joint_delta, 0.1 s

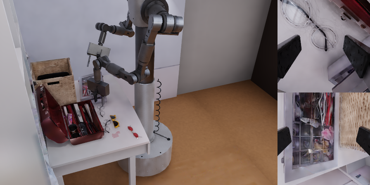R joints 101 -73 -107 -110 31 84 -66, 352 -201 207, 40 35 -85, 91 -5 41, 94. L joints -99 -104 150 -73 -1 90 -102, 366 78 67, 1 0 -100, 66 -75 0, 60. Torso joints 428. Base. Camera 545 1781 1303, -22 -79 -56, -96 27 0

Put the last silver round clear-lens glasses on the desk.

L484524486454478534525498
